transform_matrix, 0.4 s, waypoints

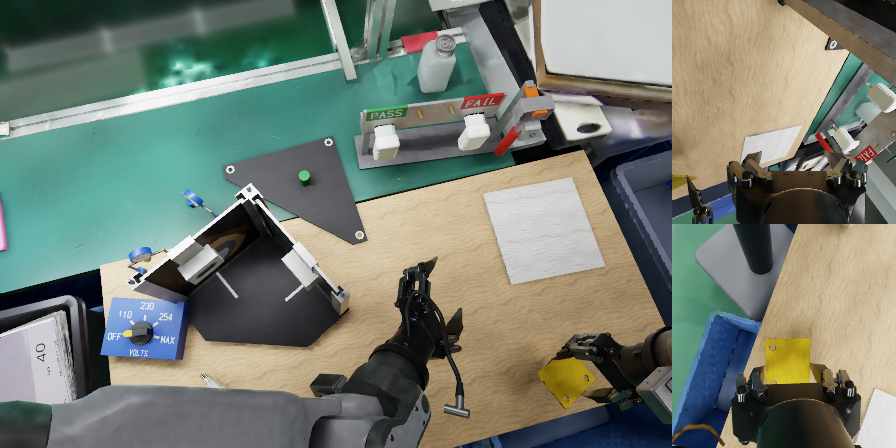R 416 -240 67, -17 13 -98, 65 76 -1, 62. L 493 -17 146, 72 -34 -60, 66 62 43, 87. Camera 363 114 768, 28 7 -96, 23 -97 0
right matrix: -0.739 0.652 -0.170 0.416 0.639 0.758 0.128 -0.240 0.212 -0.014 -0.977 0.067; gripper: 0.062
left matrix: -0.224 0.657 0.720 0.493 0.710 0.616 -0.341 -0.017 -0.667 0.435 -0.605 0.146; gripper: 0.087

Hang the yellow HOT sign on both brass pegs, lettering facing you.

right matrix: -0.525 0.798 -0.298 0.412 0.755 0.598 0.269 -0.232 0.392 -0.084 -0.916 0.075; gripper: 0.055
left matrix: 0.021 0.787 0.617 0.433 0.672 0.446 -0.592 -0.070 -0.741 0.427 -0.519 0.152; gripper: 0.088
